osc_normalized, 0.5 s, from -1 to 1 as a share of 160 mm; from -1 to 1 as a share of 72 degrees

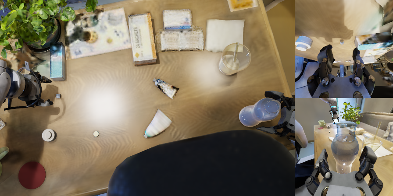R 225 -332 143, 50 87 0, 87 -50 0, 105. L 437 295 64, -2 -29 -96, 96 -28 6, 58. Camera 187 20 1059, 16 -4 -99, -22 -97 0

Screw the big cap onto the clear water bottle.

[0.000, 0.000, 0.000, 0.000, 0.000, 0.000, -0.73, -0.003, -0.016, -0.040, -0.036, 0.047, 0.049, 0.01]
